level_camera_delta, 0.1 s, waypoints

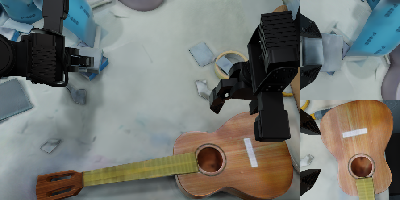R 178 630 268, -1 100 2, -100 -1 2, 71. L -192 699 431, 4 87 50, 100 0 -7, 56. Camera 781, 0 91 42, 100 0 0

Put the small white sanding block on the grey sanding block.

R500500500500500499501 L503502507500502500459
